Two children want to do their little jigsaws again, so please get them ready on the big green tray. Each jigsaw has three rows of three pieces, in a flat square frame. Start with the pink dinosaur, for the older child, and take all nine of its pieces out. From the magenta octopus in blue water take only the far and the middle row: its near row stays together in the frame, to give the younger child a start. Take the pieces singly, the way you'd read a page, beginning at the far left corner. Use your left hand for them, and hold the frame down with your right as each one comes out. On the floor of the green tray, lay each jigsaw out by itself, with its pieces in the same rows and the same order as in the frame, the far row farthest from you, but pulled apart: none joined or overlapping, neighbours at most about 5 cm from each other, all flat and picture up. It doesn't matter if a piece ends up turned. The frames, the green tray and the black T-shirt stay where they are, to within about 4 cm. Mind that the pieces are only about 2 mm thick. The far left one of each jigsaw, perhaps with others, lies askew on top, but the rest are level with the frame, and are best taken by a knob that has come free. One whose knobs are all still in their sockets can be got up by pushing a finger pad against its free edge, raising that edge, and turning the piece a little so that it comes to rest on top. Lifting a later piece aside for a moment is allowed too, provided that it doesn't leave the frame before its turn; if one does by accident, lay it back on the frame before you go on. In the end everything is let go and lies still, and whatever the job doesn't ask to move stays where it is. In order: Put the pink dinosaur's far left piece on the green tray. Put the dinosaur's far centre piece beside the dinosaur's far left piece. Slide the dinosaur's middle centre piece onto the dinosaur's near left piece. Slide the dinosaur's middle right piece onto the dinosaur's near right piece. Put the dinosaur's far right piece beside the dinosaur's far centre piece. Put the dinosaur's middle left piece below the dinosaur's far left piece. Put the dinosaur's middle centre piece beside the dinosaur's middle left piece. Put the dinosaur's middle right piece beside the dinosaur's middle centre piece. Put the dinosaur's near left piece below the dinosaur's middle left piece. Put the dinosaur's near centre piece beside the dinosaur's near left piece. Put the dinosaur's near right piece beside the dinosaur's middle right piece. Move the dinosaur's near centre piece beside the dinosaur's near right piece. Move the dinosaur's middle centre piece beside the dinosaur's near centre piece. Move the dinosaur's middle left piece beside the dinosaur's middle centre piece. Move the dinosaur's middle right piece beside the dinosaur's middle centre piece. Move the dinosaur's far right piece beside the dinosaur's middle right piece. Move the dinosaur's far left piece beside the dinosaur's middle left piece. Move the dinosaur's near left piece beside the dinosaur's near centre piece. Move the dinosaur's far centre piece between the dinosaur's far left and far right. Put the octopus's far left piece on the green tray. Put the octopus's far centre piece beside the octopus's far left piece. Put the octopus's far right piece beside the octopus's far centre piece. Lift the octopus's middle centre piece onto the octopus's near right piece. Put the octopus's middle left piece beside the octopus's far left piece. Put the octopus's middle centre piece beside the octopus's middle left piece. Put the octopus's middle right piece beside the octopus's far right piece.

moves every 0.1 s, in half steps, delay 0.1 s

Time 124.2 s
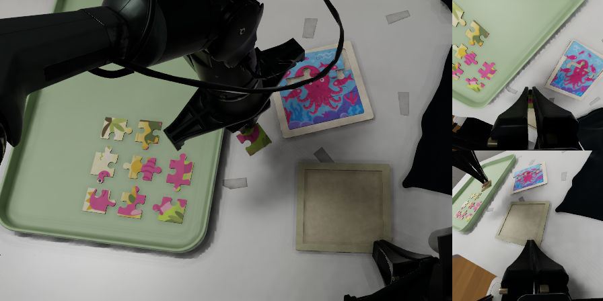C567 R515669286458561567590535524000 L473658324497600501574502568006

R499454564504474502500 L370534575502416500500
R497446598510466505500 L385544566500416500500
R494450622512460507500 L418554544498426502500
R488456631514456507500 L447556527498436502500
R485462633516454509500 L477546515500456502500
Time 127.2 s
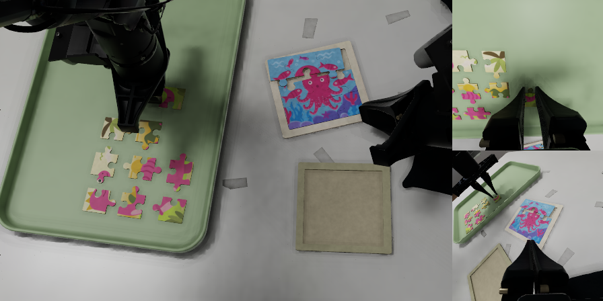C567 R515664325429558540566537565000 L451670337497600499514501599015

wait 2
L500494500500518500500
L502490498498536500500
L505482490496570500530
L511474481496592500530
L520468463494604500516
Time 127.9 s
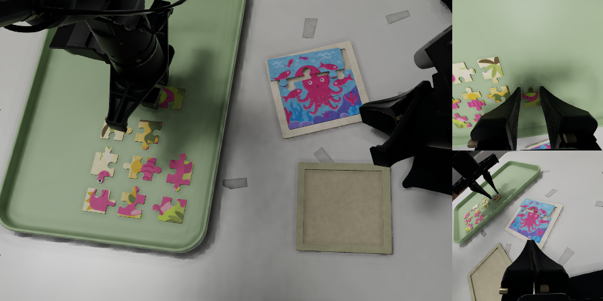C567 R515664325429558540566537565000 L451669337496600500544502590043

L527470447492608498500
L535476434492610498500
L537482432492610498500
L533486440492610498500
L530488450492610498500
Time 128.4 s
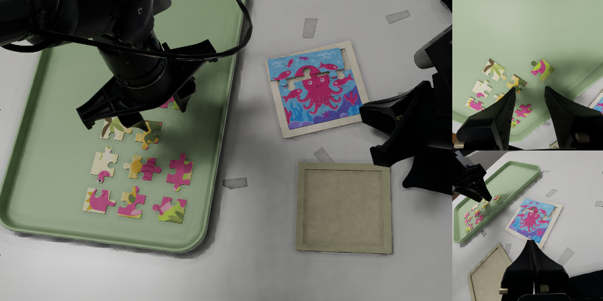C567 R515664325429558540566537565000 L455665326495600497594505533044

L522490463494596498500
L517490471494580498500
L513496475498548498500
L511502475502524496500
L511504479506508496500
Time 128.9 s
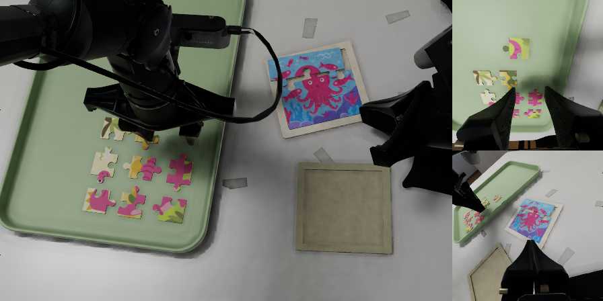C567 R515664325429558540566537565000 L456666319494600495599505484044

L511504489508504494500
L514498497508502494500
L512494501506500496500
L510492503504500496500
L510490503
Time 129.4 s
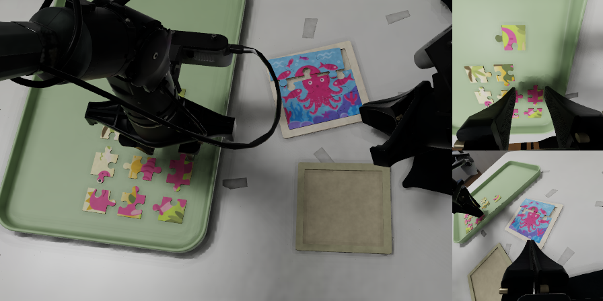C567 R515664325429558540566537565000 L457667318495600497598504482044

L510490503
L508490504
L508494502
L506496502
L504498500
